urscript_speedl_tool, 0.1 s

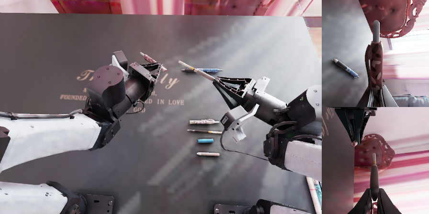R 128 382 237, -81 1 59, 8 -99 13, 9. L -25 421 317, 57 21 80, 25 -96 8, 9. Camera 557, -3 91 42, 100 3 0

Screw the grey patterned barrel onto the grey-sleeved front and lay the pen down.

speedl(in_tool([0.000, 0.000, 0.000, 0.00, 0.00, 0.00]), a=5) # right
rq_move(255) # right
speedl(in_tool([-0.017, 0.012, 0.014, -0.10, 0.03, -0.20]), a=5) # left
rq_move(255) # left
